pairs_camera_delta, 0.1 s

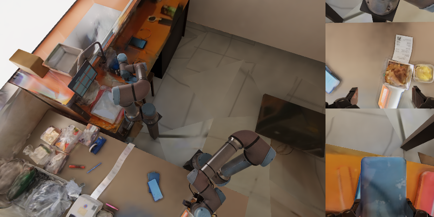R -328 -303 1680, 0 36 93, -23 91 -35, 73. L 201 642 1138, 0 36 93, 92 37 -14, 88. Camera 1608, 0 -36 -93

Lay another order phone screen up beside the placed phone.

R: position x=+42 y=-66 z=+85 rotation rx=+0.0 ry=+3.0 rz=+7.8 grip=-20 | L: position x=+0 y=+0 z=+0
